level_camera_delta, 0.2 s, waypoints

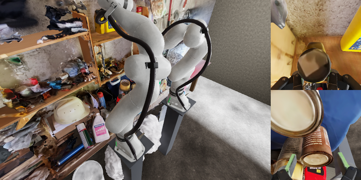R 47 842 1081, -28 94 -21, 85 14 -51, 86. L -237 271 1025, -58 69 45, 67 9 74, 39. Camera 976, 0 66 75, 100 0 0

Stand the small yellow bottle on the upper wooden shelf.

L455517530499498498481
